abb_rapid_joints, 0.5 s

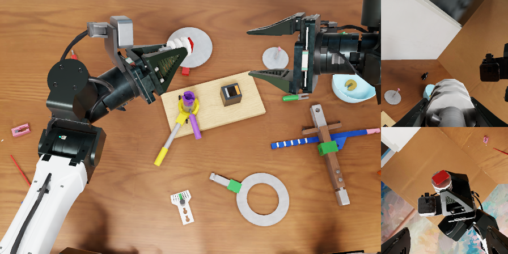R joints 7 90 100 -58 -63 90, 334 -62 393, 21 91 -35, -74 -9 -67, 59. L joints -11 73 50 23 45 -40, 358 63 352, 57 -82 0, -64 -45 62, 32. Camera 35 35 898, 33 1 -94, 1 -100 0
T_ROB_R: MoveAbsJ [7.4,89.6,99.7,-57.8,-62.7,90.5], vmax, fine, tool0;
T_ROB_R: g_MoveTo 59.1;
T_ROB_L: MoveAbsJ [-11.1,73.2,49.6,23.5,44.8,-40.5], vmax, fine, tool0;
T_ROB_L: g_MoveTo 32.0;

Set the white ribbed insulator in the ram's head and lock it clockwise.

T_ROB_R: MoveAbsJ [8.2,90.8,99.5,-57.2,-64.6,90.6], vmax, fine, tool0;
T_ROB_R: g_MoveTo 59.9;
T_ROB_L: MoveAbsJ [-15.5,80.7,50.0,42.1,53.8,-61.7], vmax, fine, tool0;
T_ROB_L: g_MoveTo 0.0;
